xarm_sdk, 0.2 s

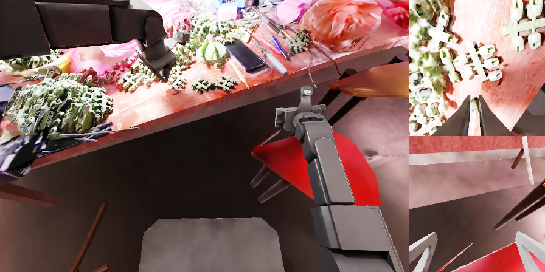R 608 -289 -80, 84 -12 -53, -4 -98 17, 99. L 640 145 42, 5 -4 -100, -77 -63 -1, 11. Base. Camera 217 27 428, 49 0 -87, -1 -100 0
right.set_servo_cartesian([607.7, -288.5, -80.4, 162.2, -56.2, 12.7])
right.set_gripper_position(845)
left.set_servo_cartesian([639.5, 145.1, 42.3, -179.5, -3.7, -50.7])
left.set_gripper_position(93)
base.move(0.0, 0.0, 0.0)

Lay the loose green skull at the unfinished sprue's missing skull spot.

right.set_gripper_position(844)
left.set_servo_cartesian([639.0, 144.8, 41.2, -179.6, -3.7, -50.7])
left.set_gripper_position(56)
